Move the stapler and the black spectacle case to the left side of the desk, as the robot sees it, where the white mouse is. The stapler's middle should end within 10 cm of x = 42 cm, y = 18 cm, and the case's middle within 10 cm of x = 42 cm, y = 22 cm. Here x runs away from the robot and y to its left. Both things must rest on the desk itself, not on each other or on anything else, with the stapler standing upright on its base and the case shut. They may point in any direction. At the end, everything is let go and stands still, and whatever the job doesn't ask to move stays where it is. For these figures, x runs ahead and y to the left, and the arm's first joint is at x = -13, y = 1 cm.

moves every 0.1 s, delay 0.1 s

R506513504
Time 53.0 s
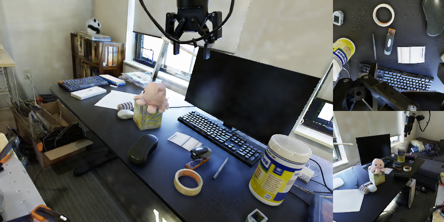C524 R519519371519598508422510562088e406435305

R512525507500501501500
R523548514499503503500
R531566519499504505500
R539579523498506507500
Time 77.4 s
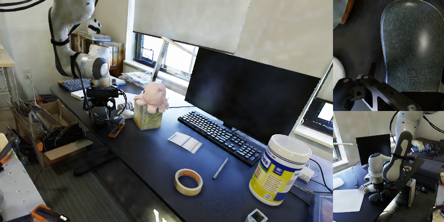C524 R432618447500600500407500463088e423466371

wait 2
R500490500
R500480500
R499463499
R499449499
R499436497
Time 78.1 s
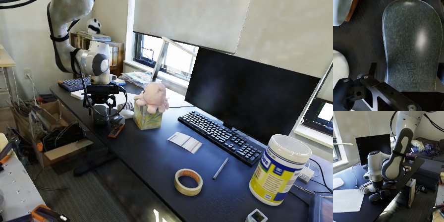C524 R432613448500600499407500463088e422463369

R500427495
R501430494
R502435493
R501458493
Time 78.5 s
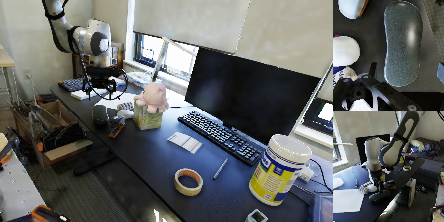C524 R432593449500600499407500462088e419453359

R501479494
R501496495
R501504497
R502505499
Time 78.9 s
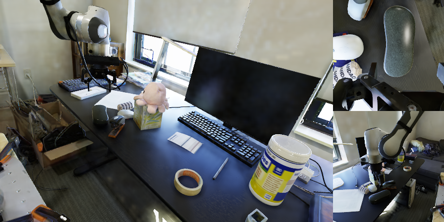C524 R432584447500600499407500462088e417448353

R502503501
R502502503
R501502504
R500502504
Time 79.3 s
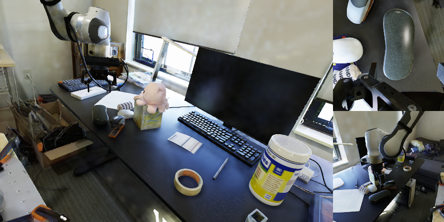C524 R432584446500600499407499463088e418448353

R500502504
R500501503
R501501503
R501500502
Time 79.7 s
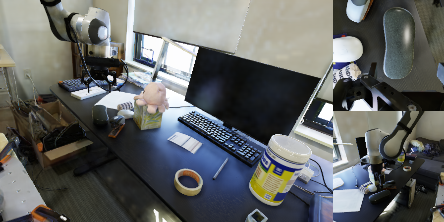C524 R432585447500600499407499462088e418448353

hold
hold
hold
hold
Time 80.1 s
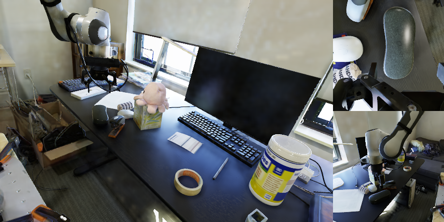C524 R432585447500600500407500462088e418448353

hold
hold
hold
hold
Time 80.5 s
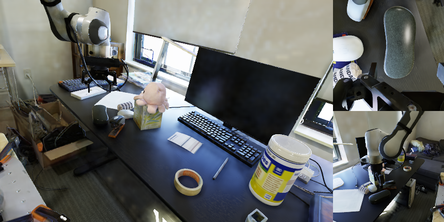C524 R432585447500600500407500463088e418449353

hold
hold
hold
hold
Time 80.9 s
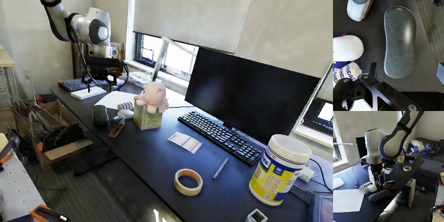C524 R432585447500600500407500463088e418449353

done
